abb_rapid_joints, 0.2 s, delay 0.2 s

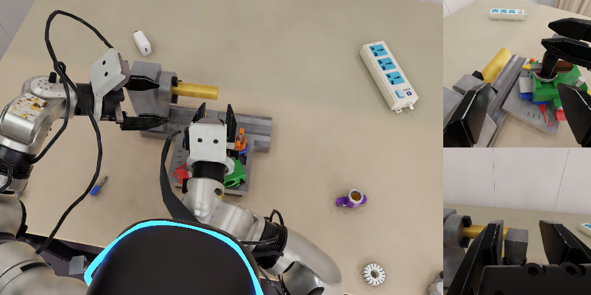R joints -58 -12 55 -9 48 22 -68, 360 63 209, 98 19 2, 19 -98 4, 37. L joints -52 67 -15 8 -50 40 -58, 348 162 207, 49 -76 -43, -84 -55 2, 70. Camera 46 -38 710, 44 13 -89, 28 -96 0
T_ROB_R: MoveAbsJ [-57.9,-11.8,54.9,-9.4,48.0,21.9,-68.2], vmax, fine, tool0;
T_ROB_R: g_MoveTo 37.4;
T_ROB_L: MoveAbsJ [-52.0,66.9,-15.5,8.1,-49.7,39.6,-57.7], vmax, fine, tool0;
T_ROB_L: g_MoveTo 69.6;

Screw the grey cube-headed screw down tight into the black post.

T_ROB_R: MoveAbsJ [-55.8,-32.9,52.1,-13.5,56.8,12.4,-25.0], vmax, fine, tool0;
T_ROB_R: g_MoveTo 37.6;
T_ROB_L: g_MoveTo 69.9;
